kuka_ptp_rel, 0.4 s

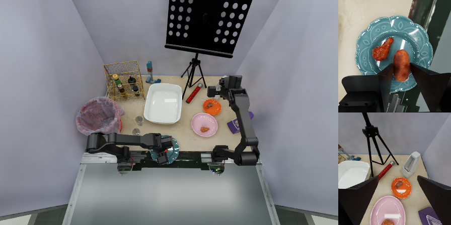R joints 1 71 75 -43 0 0, 360 -300 293, 78 1 -63, 2 -100 0, 86. L joints -81 79 43 -42 0 -8, 38 57 49, 3 -21 -98, -96 -29 3, 34. Camera -166 13 950, 48 0 -88, 0 -100 0

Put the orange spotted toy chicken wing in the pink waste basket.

L: PTP_REL {A1 17.31, A2 -10.72, A3 9.97, A4 -18.99, A5 3.50, A6 -5.60}
L: GRIP(0.0)
